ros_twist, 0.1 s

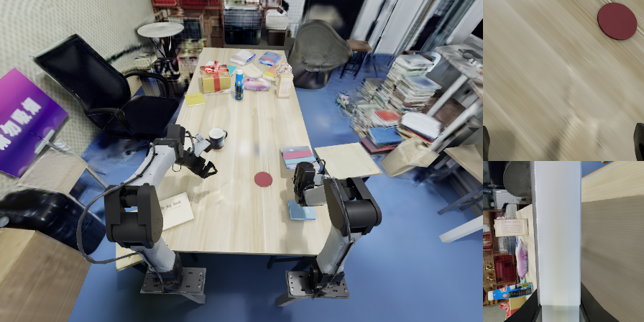R 464 -263 84, 90 -27 -34, -35 0 -94, 18. L 386 170 163, 36 -52 -77, -68 -72 16, 98. Camera -113 34 802, 64 -1 -77, 2 -100 3

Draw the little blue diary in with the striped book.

right_twist: {linear: {x: 0.008, y: 0.000, z: -0.030}, angular: {x: 0.04, y: 0.22, z: -0.01}}
right_gripper: {position: 0.057}
left_twist: {linear: {x: 0.000, y: 0.000, z: 0.000}, angular: {x: 0.00, y: 0.00, z: 0.00}}
left_gripper: {position: 0.098}
